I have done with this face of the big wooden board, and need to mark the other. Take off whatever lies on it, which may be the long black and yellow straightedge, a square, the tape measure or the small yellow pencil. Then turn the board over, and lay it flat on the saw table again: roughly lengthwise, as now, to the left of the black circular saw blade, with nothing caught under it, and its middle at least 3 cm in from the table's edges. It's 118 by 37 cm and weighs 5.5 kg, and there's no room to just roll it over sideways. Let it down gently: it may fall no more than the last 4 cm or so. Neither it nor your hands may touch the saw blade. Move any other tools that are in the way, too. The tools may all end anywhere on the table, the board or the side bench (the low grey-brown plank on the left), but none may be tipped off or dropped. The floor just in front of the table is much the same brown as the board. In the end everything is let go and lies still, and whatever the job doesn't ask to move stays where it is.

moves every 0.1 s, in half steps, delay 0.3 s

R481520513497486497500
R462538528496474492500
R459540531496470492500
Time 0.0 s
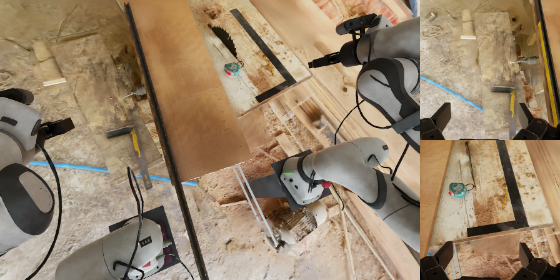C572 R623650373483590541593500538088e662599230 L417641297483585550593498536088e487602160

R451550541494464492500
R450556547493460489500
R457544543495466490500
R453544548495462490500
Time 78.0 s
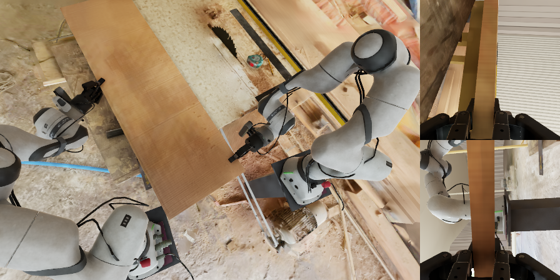C572 R555724293420497440502600493025e651617358 L409731385549510587500401511026e394631256

R500492500 L480436471509496492490
R499492502 L484436478509496492490
R499492502 L490444491509500492490
R499492502 L496450499509500492490
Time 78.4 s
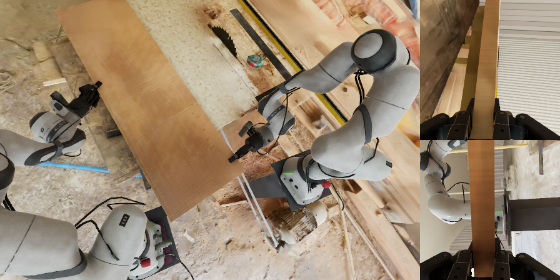C572 R555724293420497440502600493025e651617358 L407730380547511588500401512026e393629253

R499492502 L499454504509502492490
R499492502 L500458506509502492490
R499492502 L503462511509504492490
R499492502 L504466514509504492490
R499492502 L507472519509504492490
R499492502 L510476522509506492490
R499492502 L510474522509506492490
R500492500 L510472522509506490490
R500494500 L509470519509506490490
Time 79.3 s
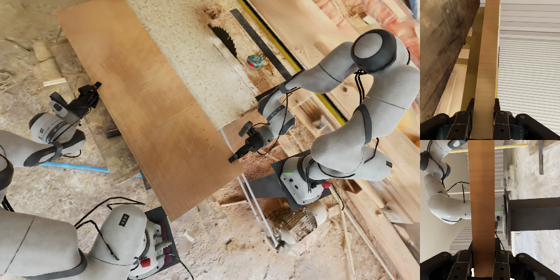C572 R555724293420497440502600493025e651617358 L407731380546511588500401513026e393628252

R500494500 L509470519509506490490
R501494498 L509468519509506490490
R501494498 L509468518509506490490
R501494498 L509468518509506492490
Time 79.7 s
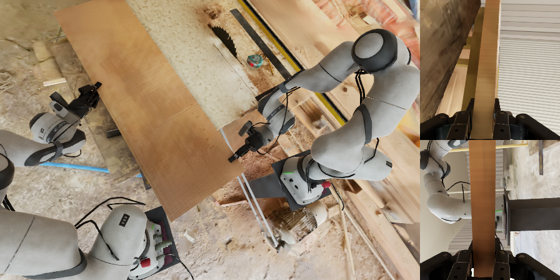C572 R555724293420498439501600494025e651616358 L406731380546511588500401513027e393629253

R501494496 L510470516509504492490
R501494496 L510470514508502494490
R502496494 L509472511508502494490
R502496492 L508474509508502496490
R502496492 L508474507508500496490
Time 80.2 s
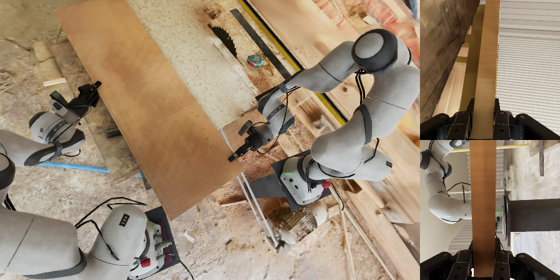C572 R555724294420497440501600494025e651616358 L407731381548510587499401512026e393630253

R503496490 L508474507508500496490
R503496490 L508474507508500496490
R503496490 L508474507508500496490
R503496490 L508474507508500496490
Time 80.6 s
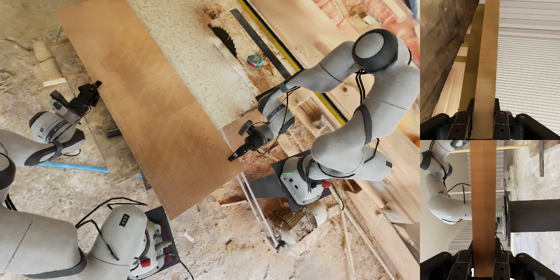C572 R555724294420497440501600494025e651616358 L407731382548509587498401512026e393631253

R503496490 L508474507508500496490
R503496490 L508474507508500496490
R503496490 L508474507508500496490
R503496490 L508474507508500496490
R503498490 L508474507508500496490
R502498492 L508474507508500496490
R502500492 L508474507508500496490
R502500492 L506476506506500495490
R504502495 L506476506506500495490
R503504497 L505478506505500497490
R503506499 L503478505
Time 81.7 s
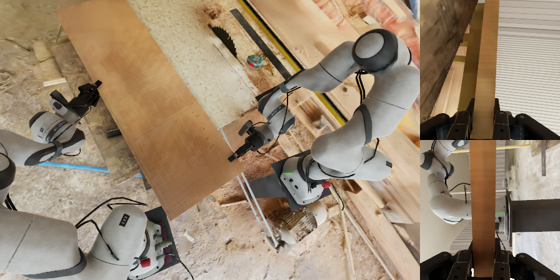C572 R555723294420496440500600493025e651616358 L407730382549509587498401511026e393631253

R502506501 L501480504
R502506501 L501480504
R501506503501500498540 L499474504507498498490
R499506502501500498540 L499470504508498496490
R499506504501500498540 L497466503509498497490
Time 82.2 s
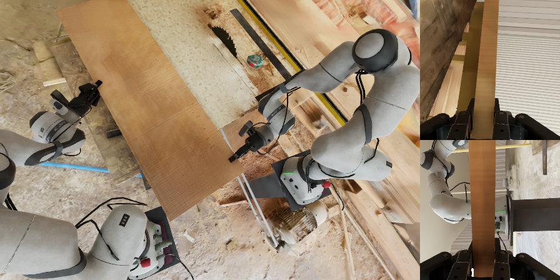C572 R555723293420496440500600493025e651616358 L408730382549508587498401511025e393631253

R498506506501500498540 L494462505511498497490
R503512509503500497536 L492456504514496496490
R509522518506500494527 L491452503514496496490
R521534532507500490514 L491450503515496498490
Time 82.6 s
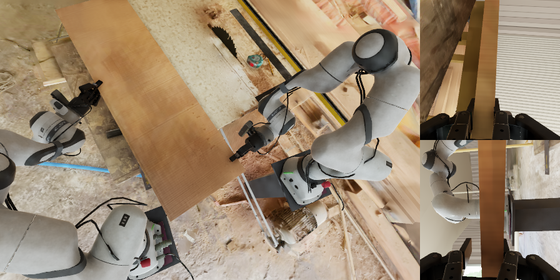C572 R555721293420494440498600492048e651616358 L408730382549508587498401510025e393631253

R531544549510502488500 L489446503515496498490
R541550569513504485500 L489440503513496500490
R551542579511506485500 L489436503512496502490
R560524590515506478500 L487432502511496505490
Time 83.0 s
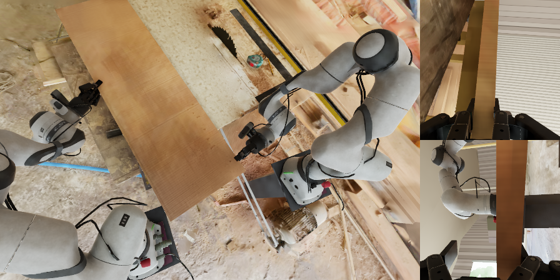C572 R556717290422488438494599488077e652616358 L408729382550507587498401510025e393631253

R564506597519504472500 L485426502508496507490
R551506585519504472500 L480432498506496506490
R547480578522500469500 L472428495503494509490
R500500500500500500500 L500500500500500500490
